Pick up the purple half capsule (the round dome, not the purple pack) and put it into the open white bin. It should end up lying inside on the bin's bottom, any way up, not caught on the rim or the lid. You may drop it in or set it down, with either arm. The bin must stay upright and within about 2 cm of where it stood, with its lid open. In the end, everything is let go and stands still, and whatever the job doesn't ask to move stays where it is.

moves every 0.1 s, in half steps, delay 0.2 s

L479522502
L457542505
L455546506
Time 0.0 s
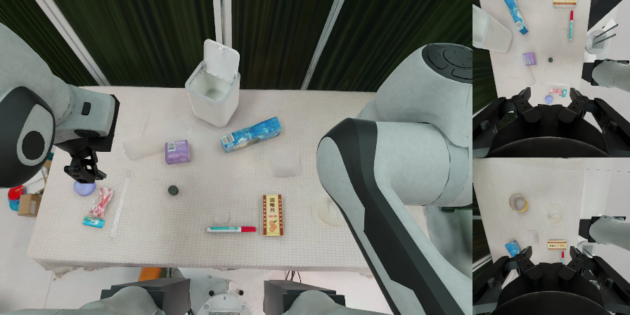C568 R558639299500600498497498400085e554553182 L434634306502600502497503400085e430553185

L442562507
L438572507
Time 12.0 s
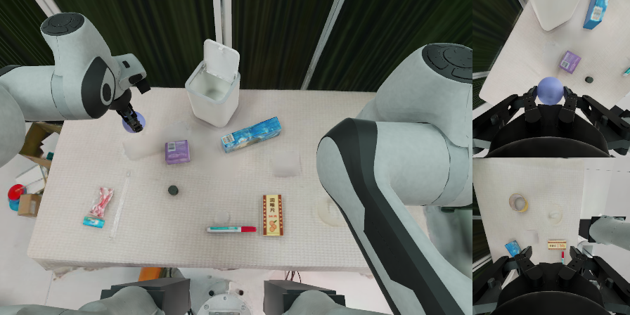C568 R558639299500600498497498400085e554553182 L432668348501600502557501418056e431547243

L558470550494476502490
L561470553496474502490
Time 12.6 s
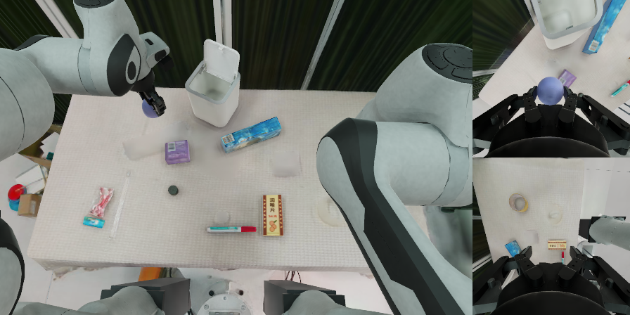C568 R558639299500600498497498400085e554553182 L447663357501600502569501428056e435549248

L570480559494472502490
L558482551495476504490
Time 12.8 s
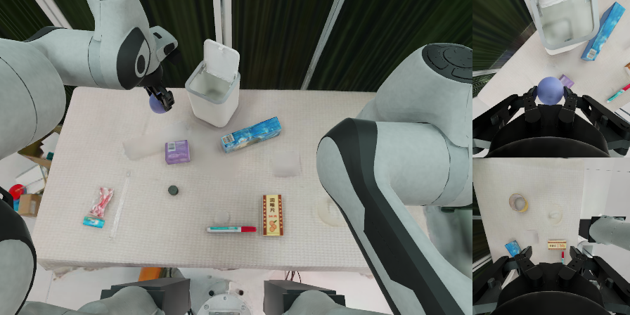C568 R558639299500600498497498400085e554553182 L451662360501600502572500431056e436550251

L561486553495478504490
L564490555495478504490
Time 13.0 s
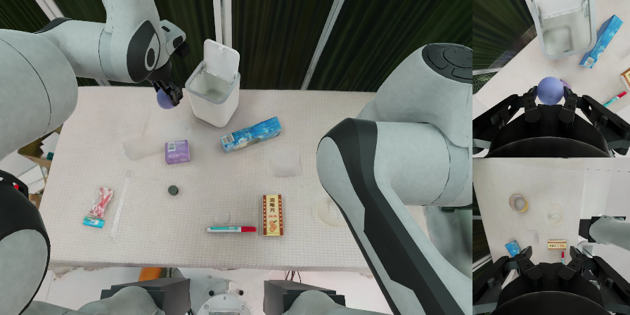C568 R558639299500600498497498400085e554553182 L457661363502600502576500435056e438551253

L570492559497476503490
L557492552497480503490
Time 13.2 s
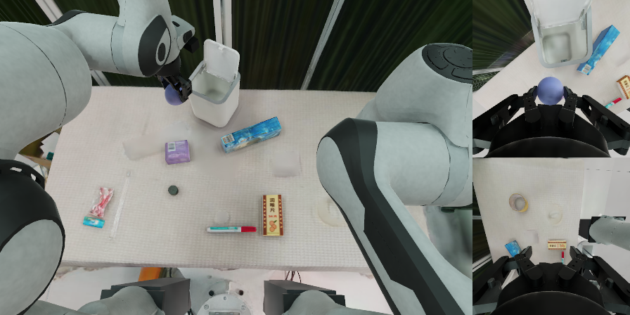C568 R558639299500600498497498400085e554553182 L462661366502600502578500438056e439553256

L559498553497486503490
L559502553495490504490
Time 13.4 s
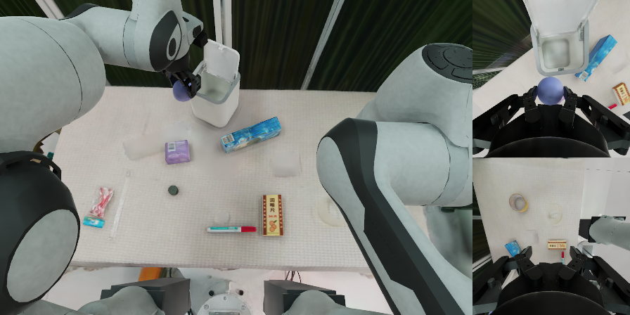C568 R558639299500600498497498400085e554553182 L467661369502600502581500441056e441554259

L549502549495492504490
L546506548495492504490
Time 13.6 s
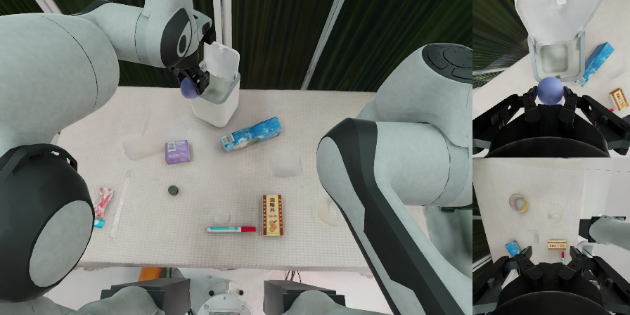C568 R558639299500600498497498400085e554553182 L472662372502600502582500443056e443556262

L540510544497492503490
L534510540497492503490
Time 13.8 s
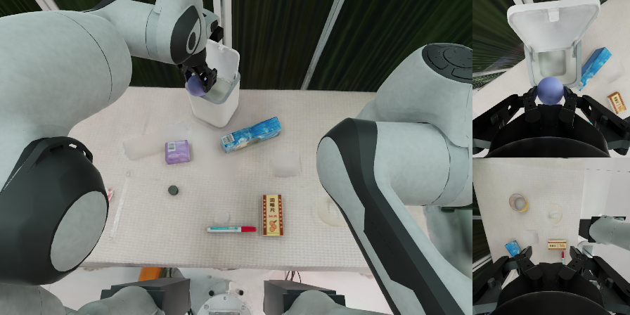C568 R558639299500600498497498400085e554553182 L477663374502600501582499443056e445559265

L525504533497492503490
L518504527497494503490
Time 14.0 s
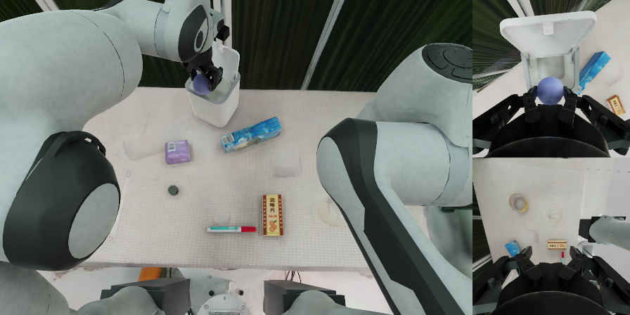C568 R558639299500600498497498400085e554553182 L480665377502600501582499443056e446561268

L511504521497494503490
L508502518497494503490
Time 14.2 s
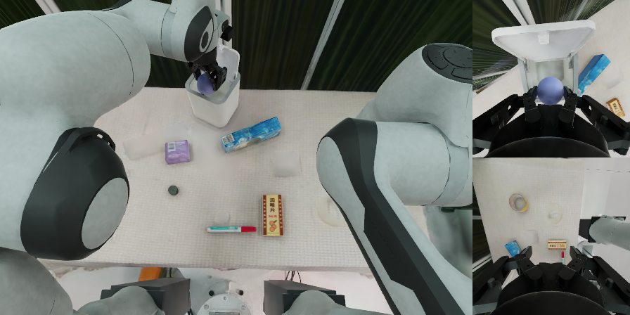C568 R558639299500600498497498400085e554553182 L483667378502600501582499443056e447562270

L505502517497492503490
L505502517499492503490
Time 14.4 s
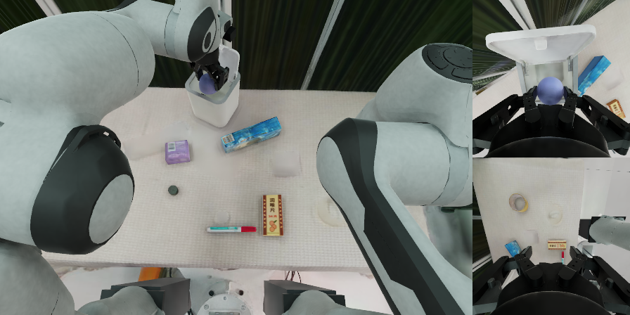C568 R558639299500600498497498400085e554553182 L484668379502600501582499443056e448564271

L507502517499492503490
L508502518500494504490
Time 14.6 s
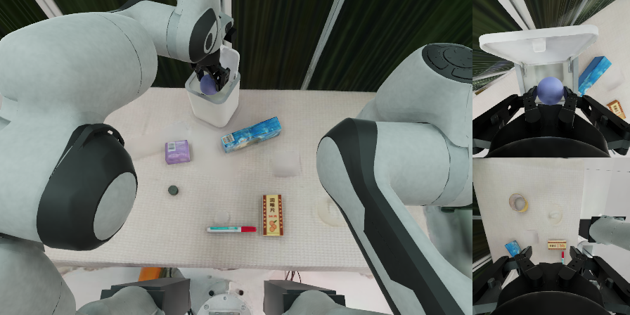C568 R558639299500600498497498400085e554553182 L484669379502600500582499443056e449564272

L505498517500494504490
L503494518502494504490
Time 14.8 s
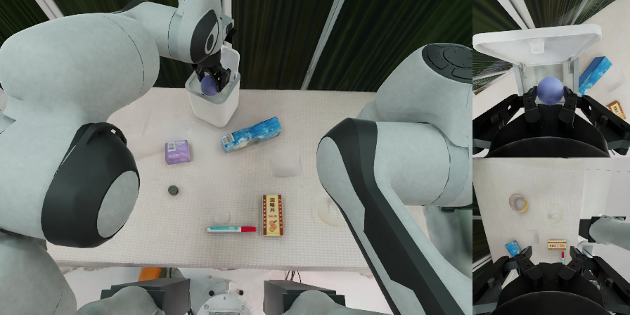C568 R558639299500600498497498400085e554553182 L485670379502600500582499443056e449565273

L499490518502494504490
L496486517502494504490
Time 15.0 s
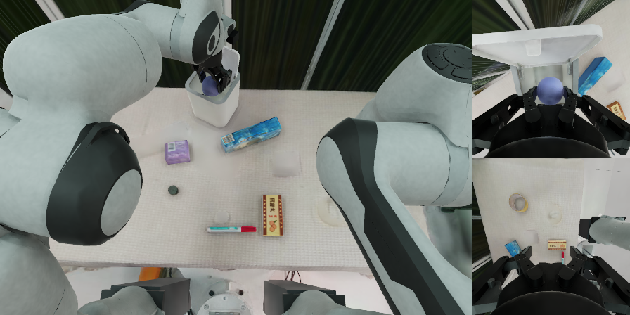C568 R558639299500600498497498400085e554553182 L485671380501600500582499443056e449566273

L496484517502494504490
L496486517502494504490
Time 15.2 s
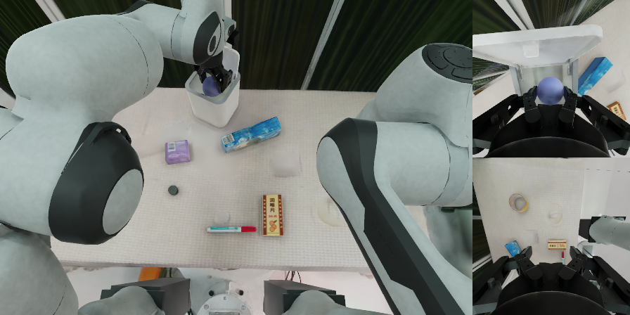C568 R558639299500600498497498400085e554553182 L486672380501600500582499443056e449566274

L495488513500494504490
L492494508
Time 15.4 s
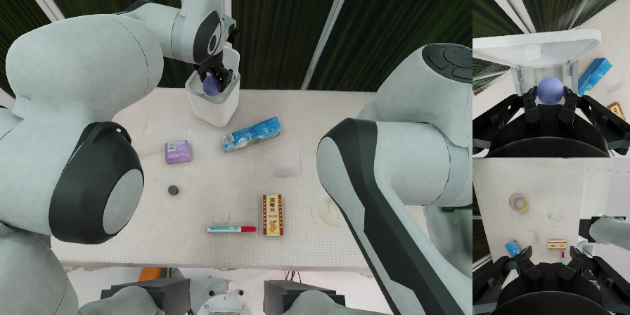C568 R558639299500600498497498400085e554553182 L486671380502600500583499444056e450566274

L493498503
L494500500
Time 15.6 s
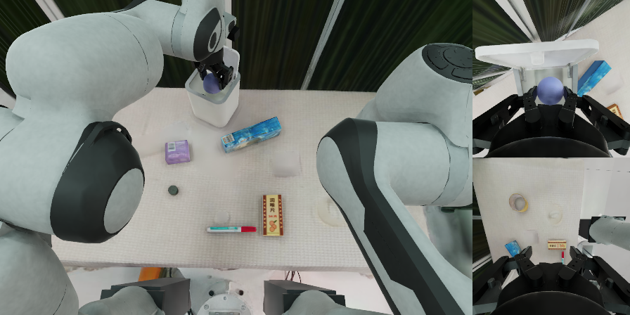C568 R558639299500600498497498400085e554553182 L486670381502600500584499445056e450566274

hold
hold
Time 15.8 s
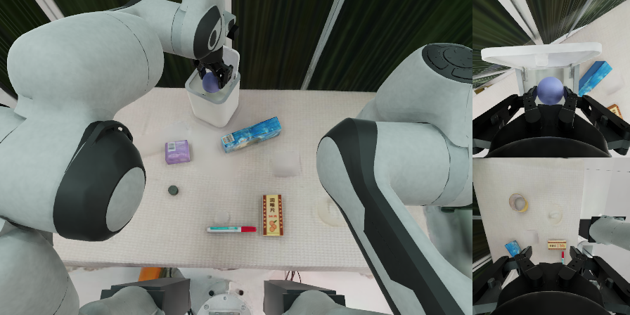C568 R558639299500600498497498400085e554553182 L485670382501600500584500446056e450567274

hold
hold
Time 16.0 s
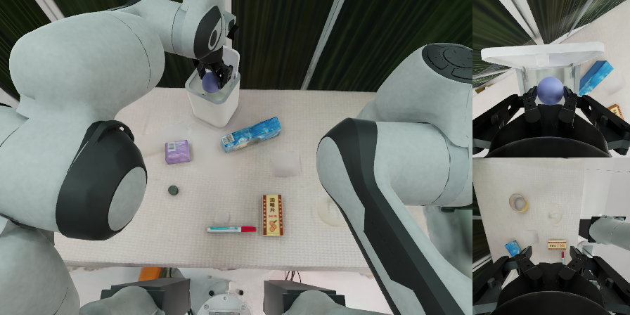C568 R558639299500600498497498400085e554553182 L485670382500600500584500446056e450567275

hold
hold
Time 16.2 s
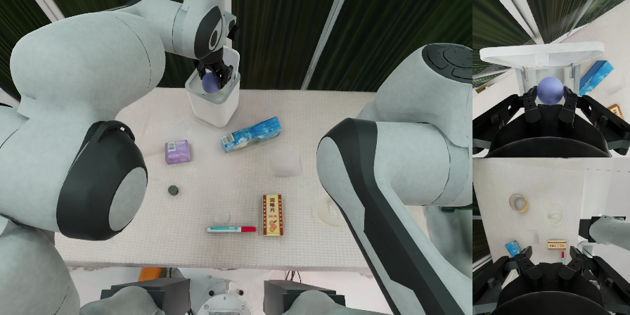C568 R558639299500600498497498400085e554553182 L485670382499600500584500446056e450567275

L499498498500500500517
L499498498502500499517
L499498498500500500517
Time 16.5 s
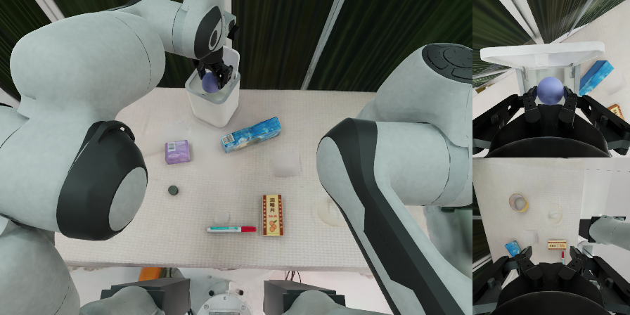C568 R558639299500600498497498400085e554553182 L485670382499600500584500446056e450567274

L499498498499500498512
hold
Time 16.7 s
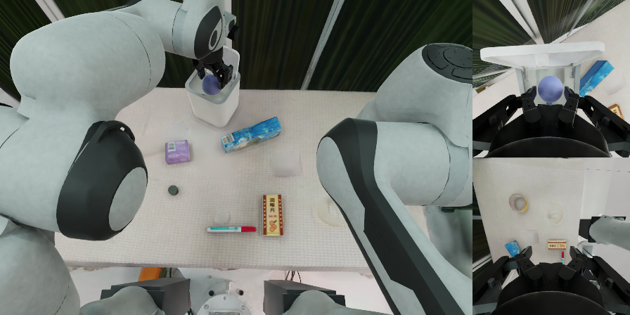C568 R558639299500600498497498400085e554553182 L485670382499600500584500446066e450567275

hold
hold
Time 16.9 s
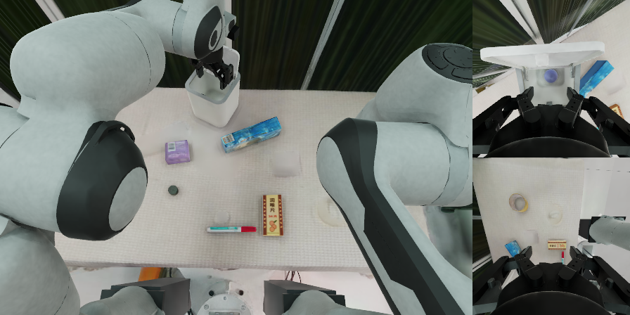C568 R558639299500600498497498400085e554553182 L485670382499600500584500446073e450567275

hold
hold
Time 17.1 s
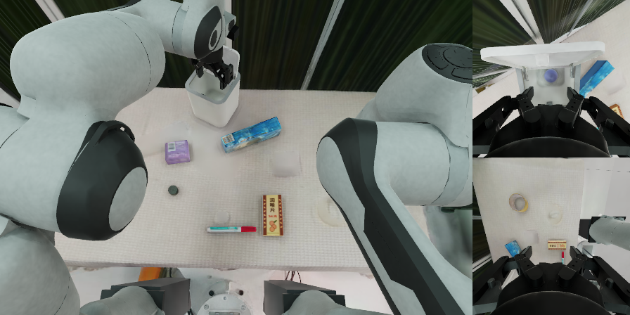C568 R558639299500600498497498400085e554553182 L485670382499600500584500446074e450567275

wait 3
L499454492499502498512
L496408486499502498512
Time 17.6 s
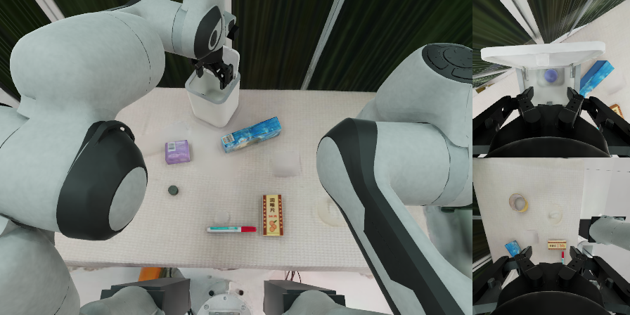C568 R558639299500600498497498400085e554553182 L485670382499600500584500446074e450567274

L490368476502502499509
L486344467
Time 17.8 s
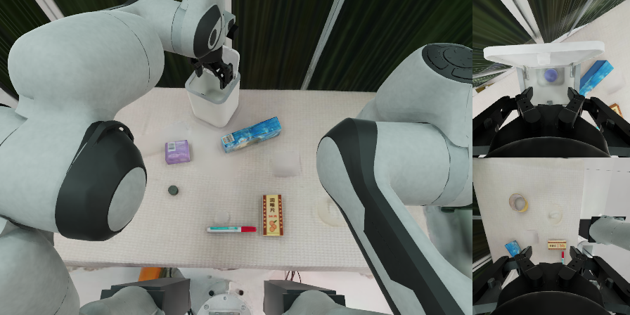C568 R558639299500600498497498400085e554553182 L485668381499600499584500446080e450566274

L488386470
L489436479
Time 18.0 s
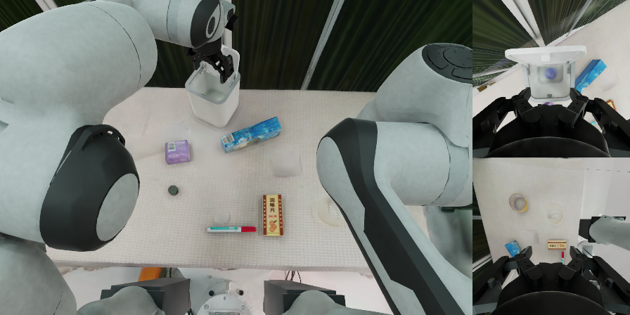C568 R558639299500600498497498400085e554553182 L484659380500600499584500446085e449563271

L493486488
L495516493
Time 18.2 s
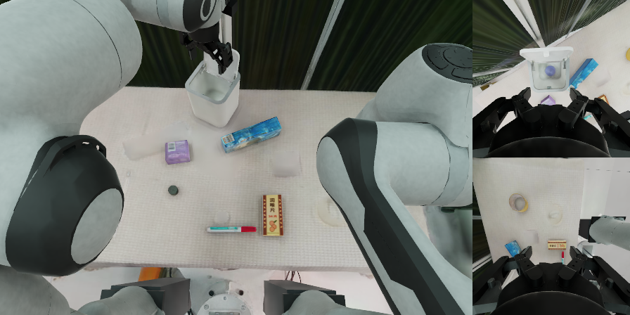C568 R558639299500600498497498400085e554553182 L484647378500600501584500446085e447560266

L496526495
L496518500
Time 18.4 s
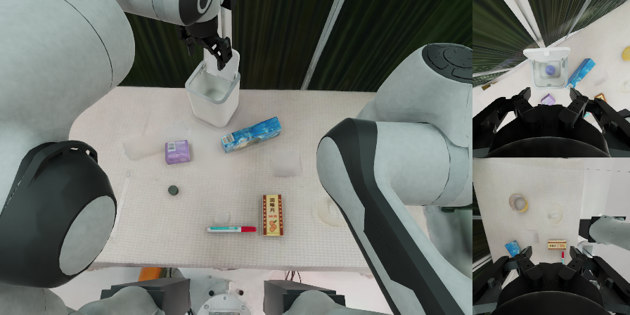C568 R558639299500600498497498400085e554553182 L483645378501600501584500446085e446558265

L499508507
L500498511
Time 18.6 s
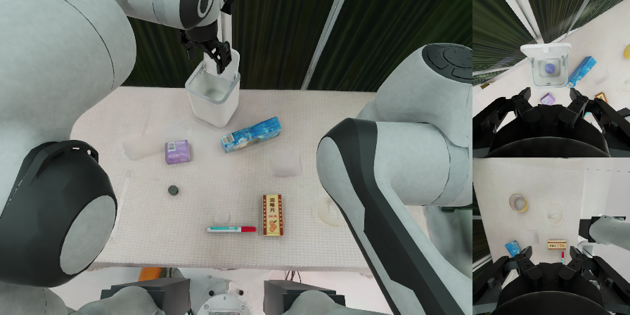C568 R558639299500600498497498400085e554553182 L483646376500600499584500446085e446559265

L499494509
L500494506
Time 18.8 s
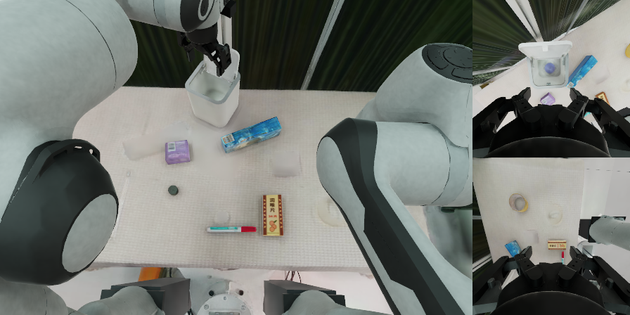C568 R558639299500600498497498400085e554553182 L483648376500600499584499446085e447559265

L500494504
L499496503
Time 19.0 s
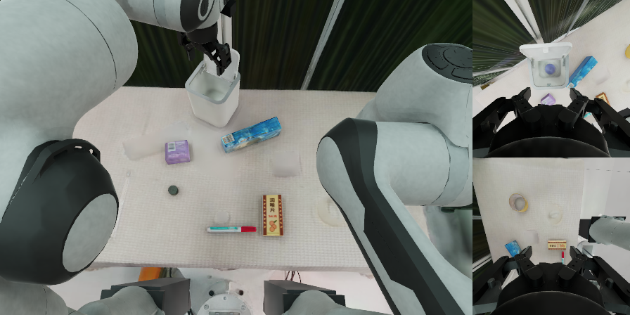C568 R558639299500600498497498400085e554553182 L483648377500600500584500446085e447559265

L500496500
hold
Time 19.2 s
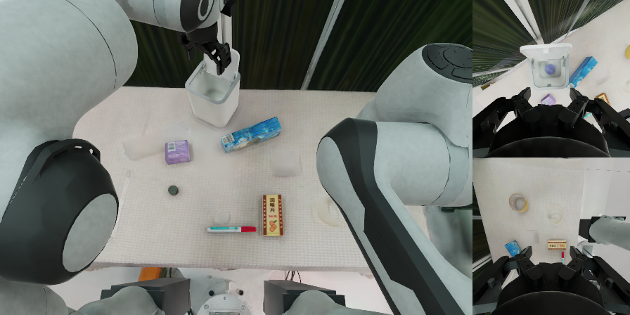C568 R558639299500600498497498400085e554553182 L483648377500600500584500446085e447559265

hold
hold
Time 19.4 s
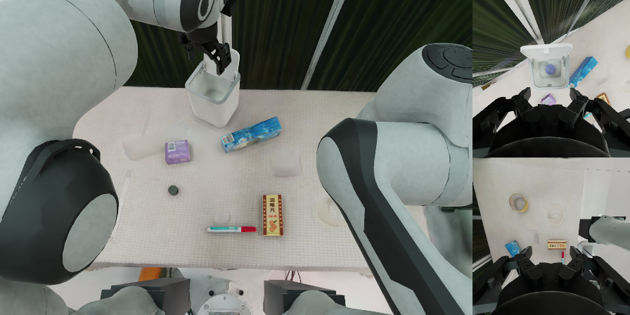C568 R558639299500600498497498400085e554553182 L483648377500600500584500445085e447559265

hold
hold
